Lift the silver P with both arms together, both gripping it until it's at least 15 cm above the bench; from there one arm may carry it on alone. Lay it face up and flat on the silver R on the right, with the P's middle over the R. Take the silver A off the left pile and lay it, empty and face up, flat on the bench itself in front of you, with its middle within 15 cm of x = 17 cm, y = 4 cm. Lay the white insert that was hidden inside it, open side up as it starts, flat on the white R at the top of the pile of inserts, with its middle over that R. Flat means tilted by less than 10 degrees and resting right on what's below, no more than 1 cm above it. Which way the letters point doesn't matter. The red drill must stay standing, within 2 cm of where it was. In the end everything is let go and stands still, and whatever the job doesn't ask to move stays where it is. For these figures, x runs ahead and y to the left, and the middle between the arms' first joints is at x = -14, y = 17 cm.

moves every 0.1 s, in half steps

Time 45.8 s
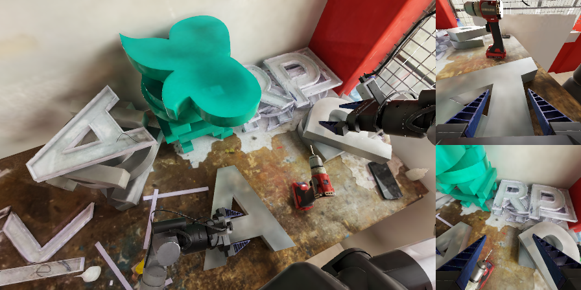C562 R590639350453564561579500561103e645623259 L526700271592534520521501402089e447688195

L461418524504478502500
L443430533504470502500e479486484
L438442535502466501500e481490478
L435450536500464500500
L437450537502464501500
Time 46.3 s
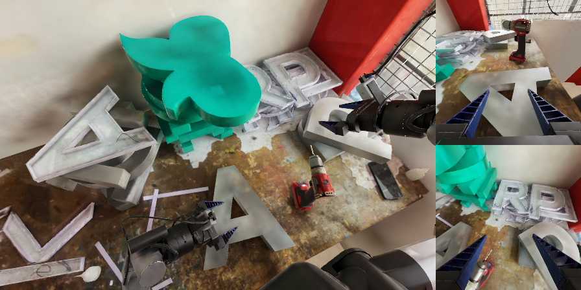C562 R590639350453564561579500561103e645623259 L510683281580536548551501414089e441684191

L438450535502464501500
L436448535502466501500
L436446535502466501500
L438442535501464503500
L440440536501464503500
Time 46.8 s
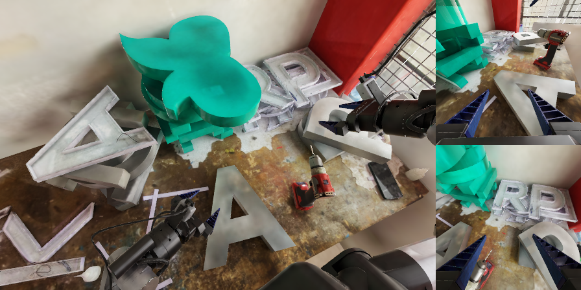C562 R590639350453564561579500561103e645623259 L494672290562537569575500434089e436679189

L440438536503466503500
L440438536501466503500
L440436534501466503500
L440434536501466503500
L440436536499466502500
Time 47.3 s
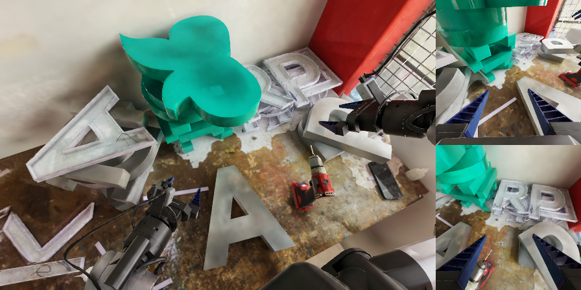C562 R590639350453564561579500561103e645623259 L475656301532539587594501465089e431669196

L434438538499466502500
L433442540499464502500
L441454537498468499500
L449462534498474499500
L457470527497478501500
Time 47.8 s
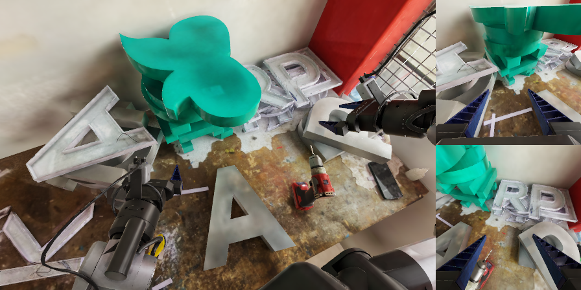C562 R590639350453564561579500561103e645623259 L457644310505540591600501495089e430658207

L456472528497478501500
L452474533498476499500
L457478531498478499500
L457482531498478499500
L449482534498476499500
